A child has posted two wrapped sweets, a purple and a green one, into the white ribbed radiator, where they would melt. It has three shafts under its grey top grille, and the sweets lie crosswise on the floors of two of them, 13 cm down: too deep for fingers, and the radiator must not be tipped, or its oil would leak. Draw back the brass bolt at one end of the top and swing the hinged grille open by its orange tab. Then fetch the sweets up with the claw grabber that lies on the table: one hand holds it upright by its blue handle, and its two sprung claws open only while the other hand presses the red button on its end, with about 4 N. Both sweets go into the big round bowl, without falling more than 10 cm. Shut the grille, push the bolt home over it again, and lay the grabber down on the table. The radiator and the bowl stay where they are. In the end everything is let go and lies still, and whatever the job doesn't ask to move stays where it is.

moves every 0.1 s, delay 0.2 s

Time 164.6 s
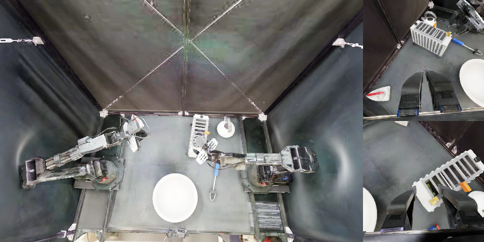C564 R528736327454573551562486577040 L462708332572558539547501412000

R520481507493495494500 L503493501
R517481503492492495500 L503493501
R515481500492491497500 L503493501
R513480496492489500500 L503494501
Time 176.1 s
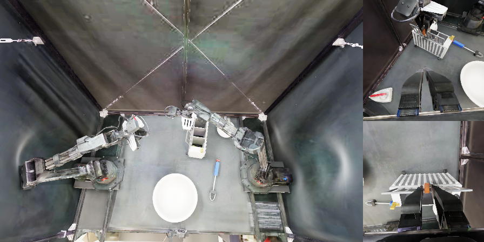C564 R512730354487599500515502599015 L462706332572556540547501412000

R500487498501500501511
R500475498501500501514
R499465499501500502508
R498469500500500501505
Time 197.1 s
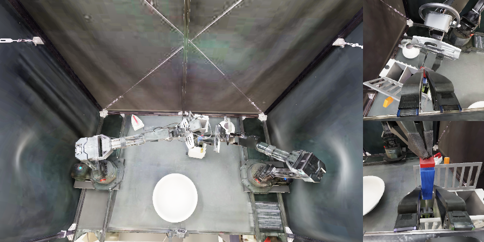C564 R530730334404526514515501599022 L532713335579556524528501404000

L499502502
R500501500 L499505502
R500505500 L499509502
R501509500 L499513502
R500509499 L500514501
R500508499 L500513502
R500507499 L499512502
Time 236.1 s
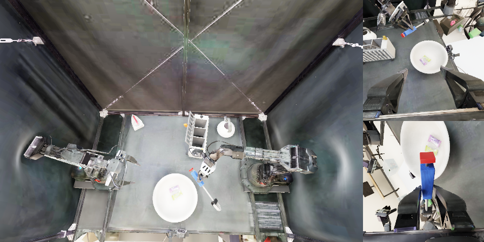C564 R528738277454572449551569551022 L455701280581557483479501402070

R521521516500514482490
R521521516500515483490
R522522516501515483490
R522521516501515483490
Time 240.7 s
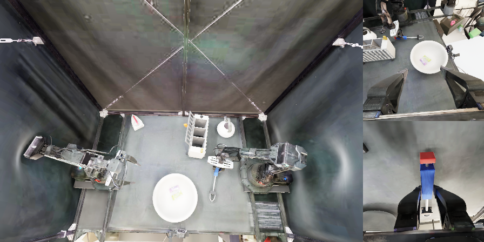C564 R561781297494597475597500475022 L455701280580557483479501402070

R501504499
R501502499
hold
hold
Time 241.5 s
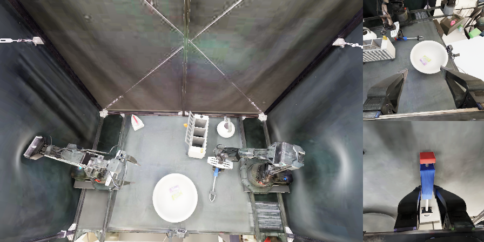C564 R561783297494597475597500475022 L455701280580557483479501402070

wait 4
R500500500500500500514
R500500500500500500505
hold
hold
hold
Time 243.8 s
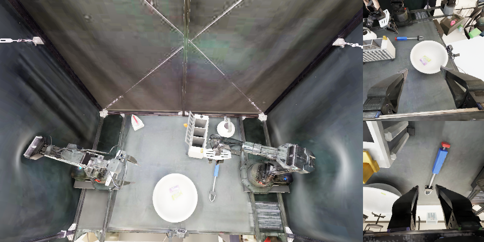C564 R548750304493597476600508502033 L455701280580557483479501402070

R462454529506479507500
R463455529506479507500
R465457530506480507500
R467458530506480507500
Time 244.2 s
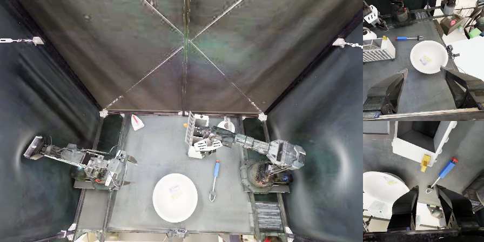C564 R535736314492597479595514529033 L455701280580557483479501402070

R469460530507479506500
R471460530507479506500
R473466530507479506500
R475471530507480506500
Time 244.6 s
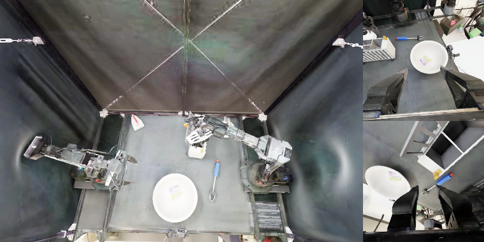C564 R526726322492598482585516551033 L455701280580557483479501402070

R478479530508480506500
R480484529508480506500
R482488528508480505500
R484489528508480505500
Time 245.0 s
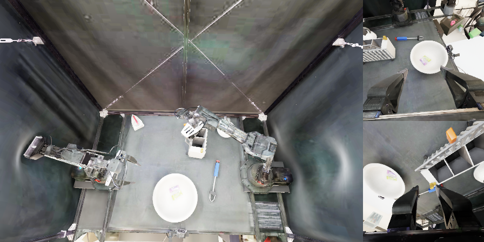C564 R517720334491599487565516575033 L455701280580557483479501402070

R486489528509480505500
R489489526508481505500
R493488518506487504500
R496488515506489504500
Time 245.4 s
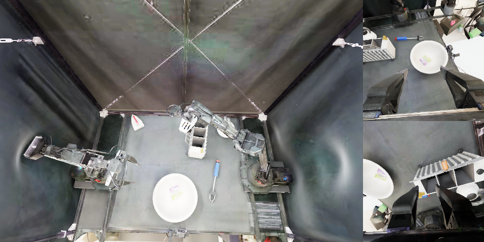C564 R513721343491599492543511590033 L455701280580557483479501402070

R497487514506489504500
R496488513506489504500
R497488511505492503500
R498488509505493503500
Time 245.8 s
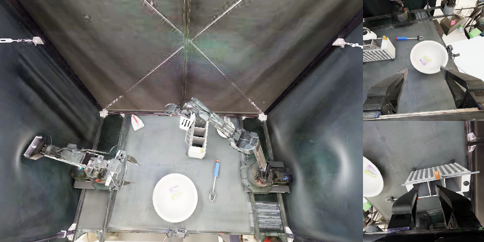C564 R512721348491599495529507595033 L455701280580557483479501402070

R499488508504493503500
R499488509504492504500
R499487509504493504500
R499487507504495503500
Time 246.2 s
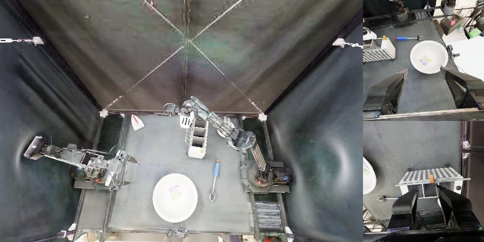C564 R511721351491600497520505598033 L455701280580557483479501402070

R499487504504497503500
R500487502503498503500
R499487501502499503500
R500487500502500504500
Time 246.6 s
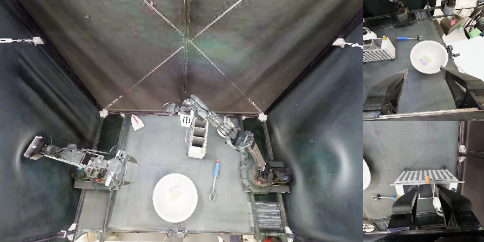C564 R511721353491600498515503599033 L455701280580557483479501402070

R499488499502500504500
R500486499502500504500
R501481498502500504500
R501482498502500504500
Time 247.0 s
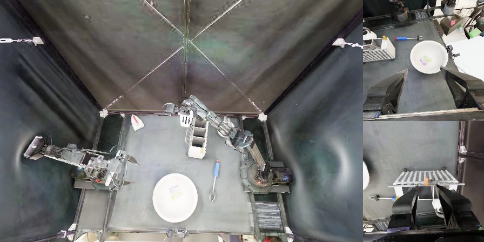C564 R511722354491600498515503599033 L455701280580557483479501402070

R501486499502500503500
R500492499
R500497499
hold
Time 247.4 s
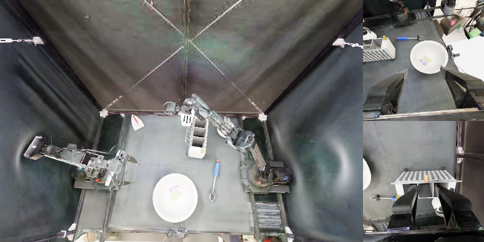C564 R511718353488599500515502599033 L455701280580557483479501402070

hold
R500502500
R500502500
R500503500
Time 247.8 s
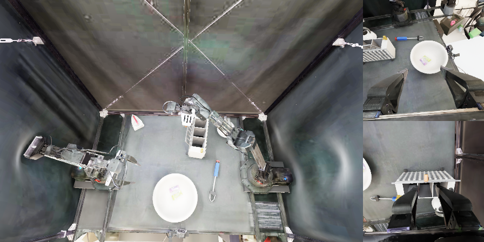C564 R511717354487599500515501599033 L455701280580557483479501402070

R499503501
R499503500
R499503500
R499503500
R499502500
R499502500
R499502500
R499502500
R500502500
hold
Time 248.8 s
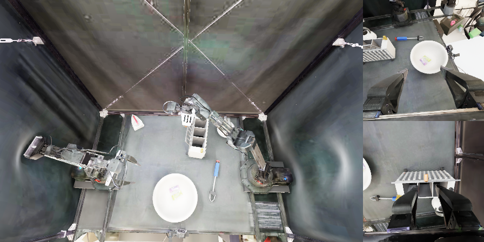C564 R511717354488599500515501599033 L455701280580557483479501402070

hold
R500506500
R500510500
R500517500500500500493
R501518499501500501493
R501516499
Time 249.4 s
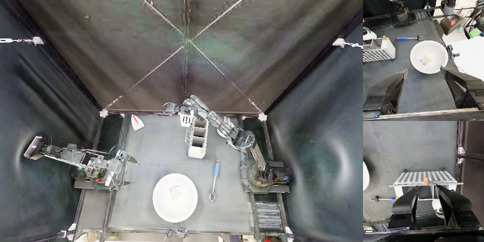C564 R510723354490599499515502599031 L455701280580557483479501402070

R501513499
R501504498501499502488
R501497498501499502488
R501492498501499502486
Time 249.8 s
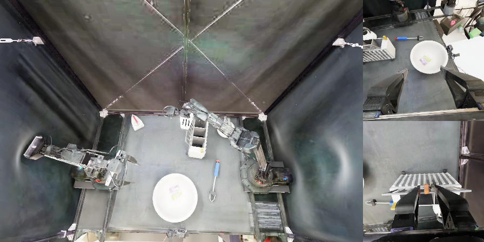C564 R510730354490599499515502599025 L455701280580557483479501402070

R501491498501500502492
R501491498
R502491499
R502491499
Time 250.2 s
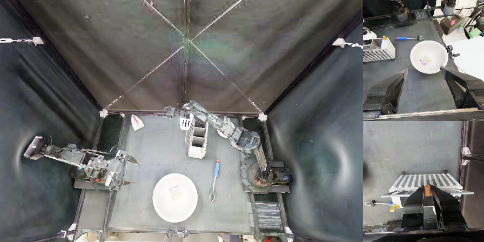C564 R510731354490599500515502599010 L455701280580557483479501402070

R502492499
R501492500
R500493499
R505491499501500505500
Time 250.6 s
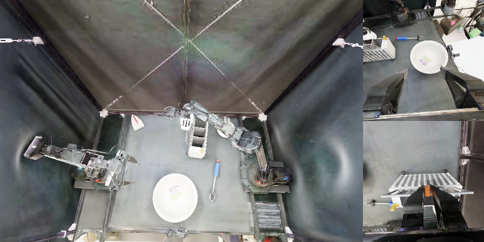C564 R511731354490599500515502599010 L455701280580557483479501402070

R510488498501500508500
R520488497502500513500
R527487495503500517500
R534492494503500520500
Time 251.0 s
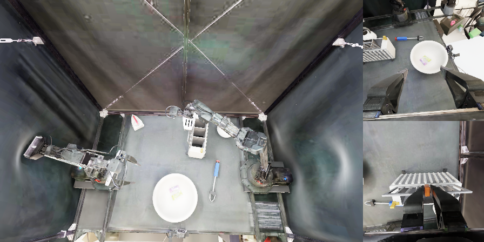C564 R515728353482598501515502599010 L455701280580557483479501402070

R537498494503500520500
R537506494502500521500
R536513495502501520500
R533521495501501520500
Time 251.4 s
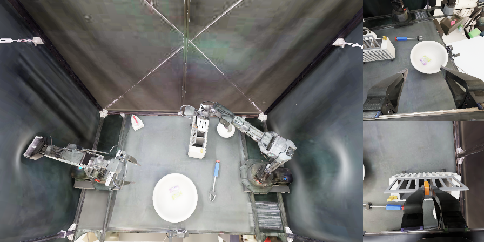C564 R528725351459591505513500599010 L455701280580557483479501402070

R532527495501502519500
R528535496500502519500
R524540497499502519500
R518543499497503517500
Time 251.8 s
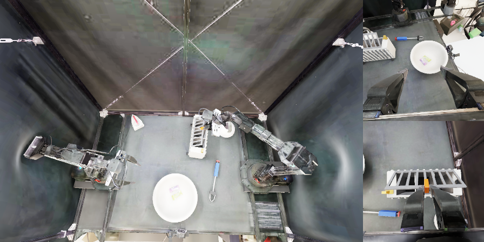C564 R539730349436577510512497599010 L455701280580557483479501402070

R514547500496503515500
R509544500495503510500
R505540501494503507500
R502534501493503503500
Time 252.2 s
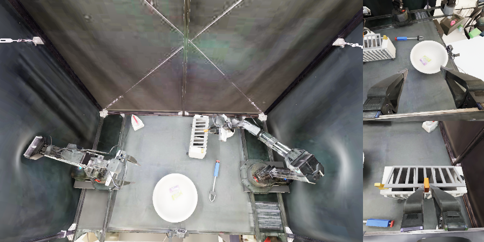C564 R544737348422562512512495599010 L455701280580557483479501402070

R501529501492502500500
R500525500492501498506
R500524500493501497506
R500523500493501497500
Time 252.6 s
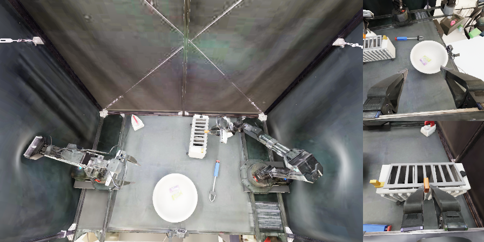C564 R545740349418556514514496599011 L455701280580557483479501402070

R500523499493500497500
R500518498495500497500
R501511498497500498500
R501502499498500499518
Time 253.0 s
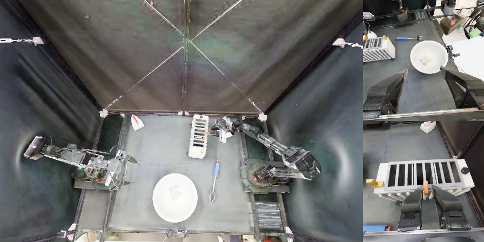C564 R545745349419558512515500599015 L455701280580557483479501402070

R501494499499499500518
R501482500500500500510
R501471501
R500468503
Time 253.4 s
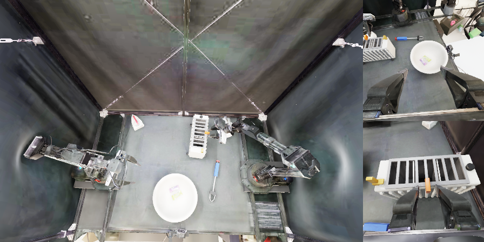C564 R545745347420560510514503599033 L455701280580557483479501402070

R500473503503499501500
R499482504
R499487505
R499490504
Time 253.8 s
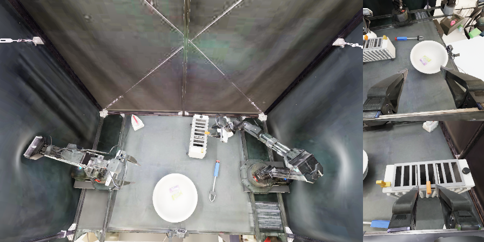C564 R546739347420560509514503599033 L455701280580557483479501402070

R499491504
R499491504
R499491504
R500492504
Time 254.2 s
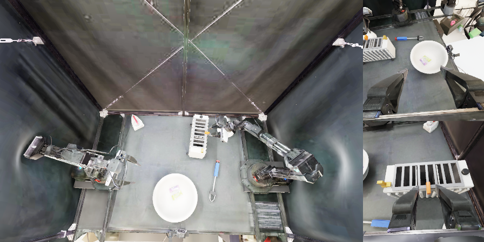C564 R546738347420560510514502599033 L455701280580557483479501402070

R500496503
R500498501
hold
hold
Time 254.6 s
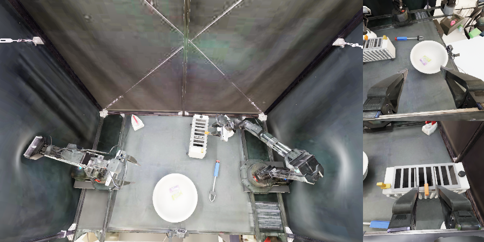C564 R546736348420559511514501599033 L455701280580557483479501402070

R498500492500500498500
R495500484499500496500
R491501470499499493500
R488502461499498491500
R488504458500497490500
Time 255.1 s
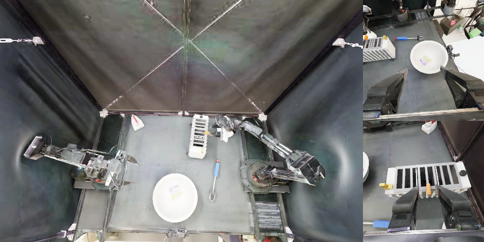C564 R544736345422562511516503599033 L455701280580557483479501402070

R489506458501497490500
R489507458501497490500
R490507459501497490500
R490513466501497491500
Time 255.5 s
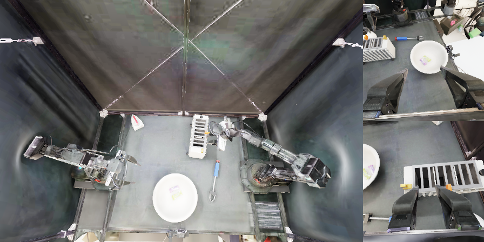C564 R540736330429570509516503599033 L455701280580557483479501402070

R490517473502497492500
R492521486502498495500
R494524496502498497500
R499521505
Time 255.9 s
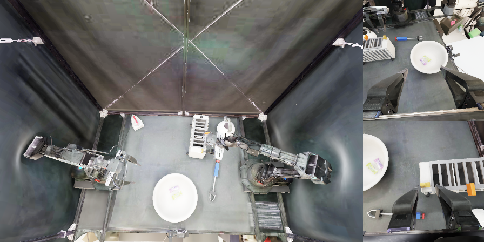C564 R537739321435576507514502599033 L455701280580557483479501402070

R502517510
R505513514
R505511516
R504509513
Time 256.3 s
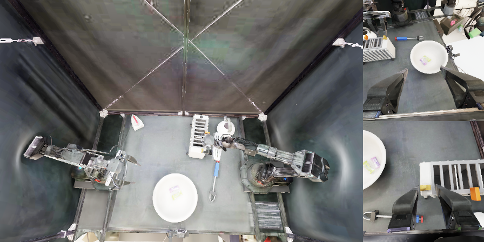C564 R536743323435576508513500599033 L455701280580557483479501402070

R503508511
R501504507
R501503505
R502495504
